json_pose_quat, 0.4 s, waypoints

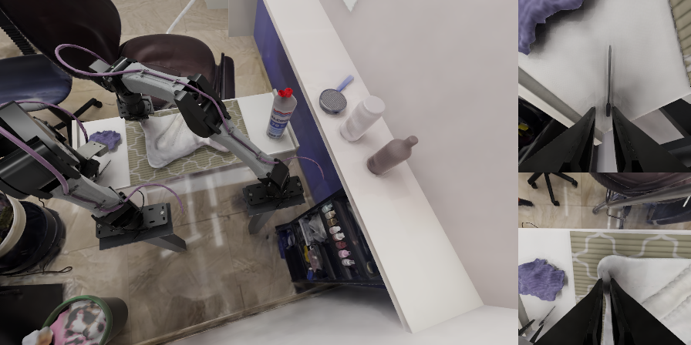R 360 180 58, 17 11 -98, 9 -99 -10, 9. L 184 354 24, 1 1 -100, -56 -83 -1, 21. Camera -209 -23 780, 35 -21 -91, -25 -96 13
{"right": {"position": [0.360, 0.180, 0.058], "rotation": [0.052, -0.994, -0.039, -0.087], "gripper": 0.009}, "left": {"position": [0.184, 0.354, 0.024], "rotation": [0.006, -0.957, 0.291, -0.001], "gripper": 0.021}}

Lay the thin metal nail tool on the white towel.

{"right": {"position": [0.361, 0.181, 0.035], "rotation": [0.030, -0.995, -0.031, -0.086], "gripper": 0.000}, "left": {"position": [0.179, 0.350, 0.015], "rotation": [-0.002, -0.956, 0.293, 0.005], "gripper": 0.022}}
